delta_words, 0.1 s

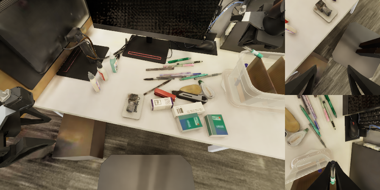R 317 262 343, -3 90 43, 27 -41 87, 8. L -217 291 73, 43 87 24, 49 0 -87, 56. Base. Camera 461, 0 87 50, 100 0 0

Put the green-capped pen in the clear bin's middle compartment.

R right 29 up 6 near 2 tipaway 1 tipleft 3 close 8 L right 0 open 1 B500500500
